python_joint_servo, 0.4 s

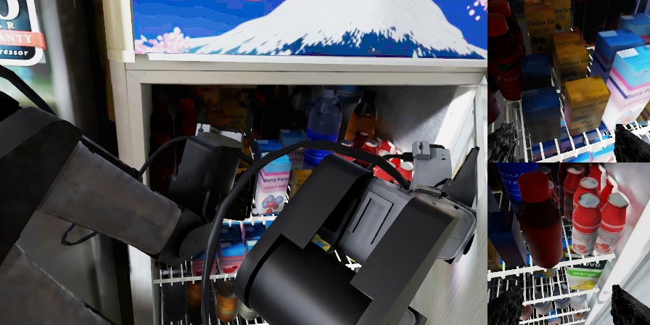R joints -56 45 16 -6 -41 -24, 226 -305 117, 88 -17 -44, -19 -98 -1, 60. L joints -43 68 18 29 -23 -9, 292 -24 122, 89 -30 -35, -32 -95 1, 66. Camera -259 78 529, 81 -20 -55, -18 -98 8
right.servo_j([-0.982, 0.792, 0.285, -0.101, -0.707, -0.416])
right.gripper.move(0.060)
left.servo_j([-0.743, 1.194, 0.316, 0.498, -0.404, -0.159])
left.gripper.move(0.066)

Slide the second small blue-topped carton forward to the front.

left.servo_j([-0.887, 1.047, 0.324, 0.231, -0.603, -0.280])
left.gripper.move(0.075)
